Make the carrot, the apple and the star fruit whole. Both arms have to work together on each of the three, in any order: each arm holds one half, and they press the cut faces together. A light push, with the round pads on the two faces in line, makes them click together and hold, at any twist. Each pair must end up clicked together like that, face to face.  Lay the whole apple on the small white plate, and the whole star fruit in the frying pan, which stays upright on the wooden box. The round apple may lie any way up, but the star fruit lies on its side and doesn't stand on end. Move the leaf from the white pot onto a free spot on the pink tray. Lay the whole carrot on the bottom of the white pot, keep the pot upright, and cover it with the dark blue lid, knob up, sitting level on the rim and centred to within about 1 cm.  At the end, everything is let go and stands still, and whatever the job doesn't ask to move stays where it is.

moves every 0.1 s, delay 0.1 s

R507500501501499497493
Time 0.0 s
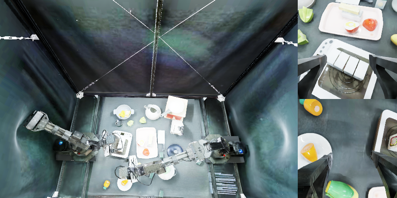C564 R461795270434575506484478596065 L454784308570568520473499596066

R515501503502498494493
R527499504503496490482
R535493504504494488485
R526487502502496492492
R528487502502495492483
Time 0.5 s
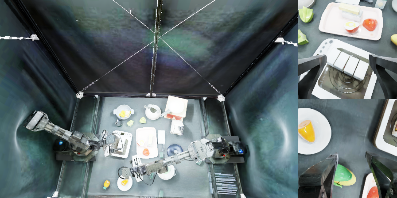C564 R472799271447584508475476594045 L454784308570568520473499596066

R534488501502493490483
R533488501501494490490
R535488500501493490493
R538489499501492489494
R536489499500493490500
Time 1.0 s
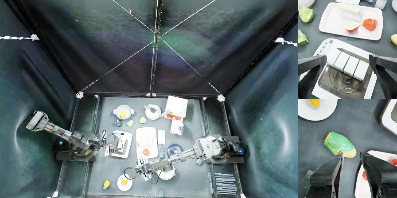C564 R487799272462592506461478589024 L454784308570568520473499596066

R537490498499493489500
R540490498499491488500
R537490498499492489500
R538489497498492490500
R540490496497491489500
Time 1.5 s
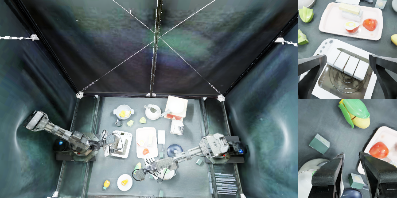C564 R504797272478598502447486583023 L454784308570568520473499596066

R538491496497491489500
R538491495497491490500
R536491496497492491500
R532491496497492492500
R521493496497495494500
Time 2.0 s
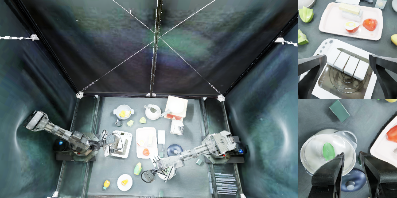C564 R520795271494600497434498576023 L454784308570568520473499596066

R518497497497496495500
R516498497497496496500
R516498497498496497500
R513498498498497497500
R511498498498497497500
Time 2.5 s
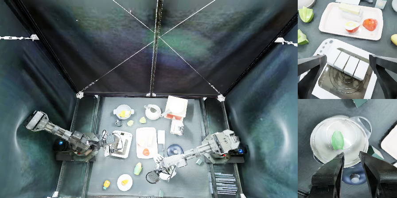C564 R526795270501600494430505572023 L454784308570568520473499596066

R510500498498497498500
R508502498499498498500
R507503498499498499500
R506503498
R504502497
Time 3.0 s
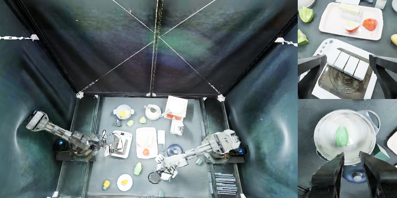C564 R530797270504600493429507570023 L454784308570568520473499596066

R502499498
R501498498
R501498498
R501497498
R501497498
R501498498
hold
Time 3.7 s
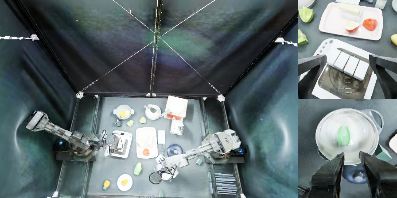C564 R530796269503600493428507569023 L454784308570568520473499596066

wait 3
R499504499500502499500
R499507497500505499500
R499520495500507498500
R499530494500507498500
R500529496501505498500
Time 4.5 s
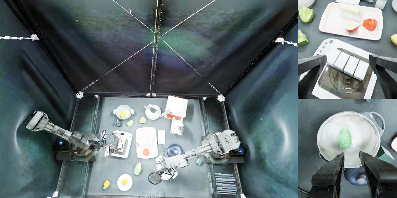C564 R529800268503600492432508573023 L454784308570568520473499596066

R502526498501503499500
R502524499
R502523500
R502520500
R502517501
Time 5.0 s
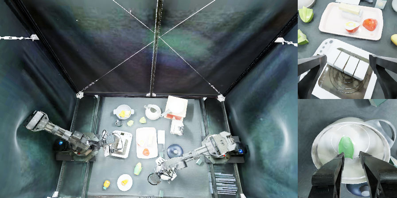C564 R530808267503600492434508574023 L454784308570568520473499596066

R501516501
R502515501
R503513501
R502511501
R502511500
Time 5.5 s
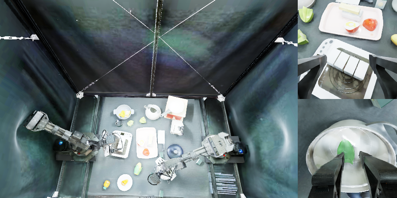C564 R530811267503600492434508574023 L454784308570568520473499596066

R503510501
R502510500
R502509501
R502508501
R502506501500501498494
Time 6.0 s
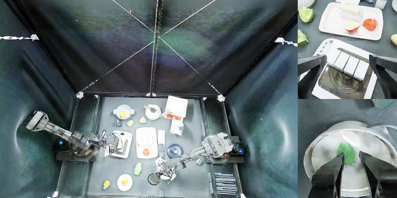C564 R530813267503600492434508574023 L454784308570568520473499596066

R502506501501501498494
R501504502501500499488
R500502501500500499489
R500501501500500500492
R500500500500500500495
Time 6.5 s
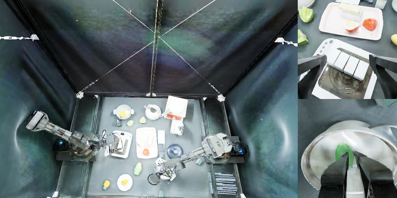C564 R530814267504600492434509575005 L454784308570568520473499596066

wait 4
R500500501500500500504
hold
hold
hold
R500498501
R500495500
R499489500
R499484499
R497469499
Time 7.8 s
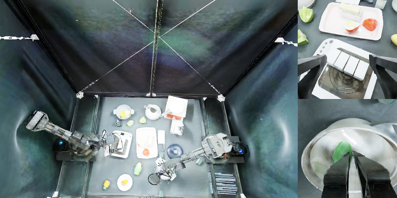C564 R532813267506600493434509575003 L454784308570568520473499596066

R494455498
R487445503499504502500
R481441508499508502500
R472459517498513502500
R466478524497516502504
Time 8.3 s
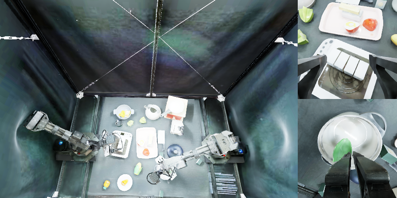C564 R527795269506600492439510578000 L454784308570568520473499596066

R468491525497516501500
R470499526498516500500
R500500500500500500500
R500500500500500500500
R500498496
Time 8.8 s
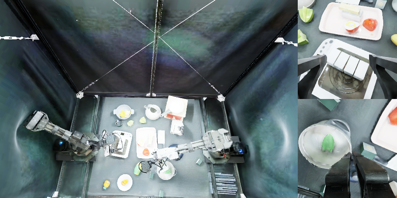C564 R520795276505599490450511586000 L454784308570568520473499596066

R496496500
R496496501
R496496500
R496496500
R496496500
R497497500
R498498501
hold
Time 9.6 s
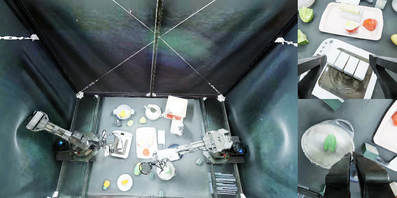C564 R519794276505599490450511586000 L454784308570568520473499596066

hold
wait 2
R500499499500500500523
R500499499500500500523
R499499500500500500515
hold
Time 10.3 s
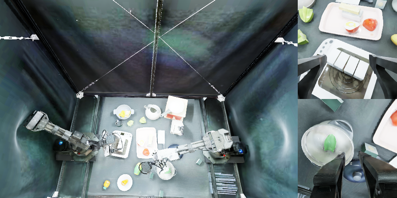C564 R519794276504599490451511586022 L454784308570568520473499596066

hold
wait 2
R505504495500503500500
R510507492501506500500
R516511486501509501500
R520512482501509501500
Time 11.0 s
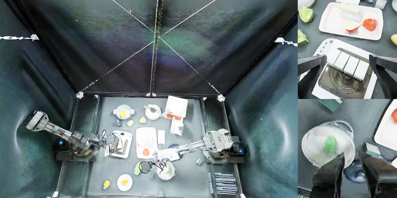C564 R521796275503599490458510590022 L454784308570568520473499596066

R522518481501508501500
R521523483502508501500
R515517490501505501500
R510517494
R507518496
